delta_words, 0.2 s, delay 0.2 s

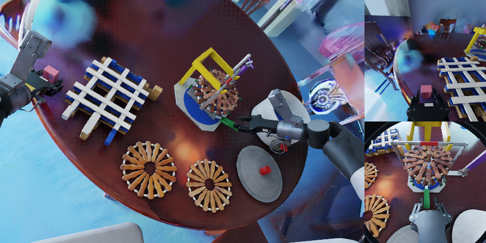R 564 629 460, -51 77 39, 60 -1 80, 39. L -66 665 455, 30 53 79, 94 0 -35, 46. Camera 697, 40 77 49, 89 -46 0

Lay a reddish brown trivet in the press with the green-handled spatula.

R left 10 down 12 away 4 tipaway 0 open 1 L right 0 tipaway 0 open 1
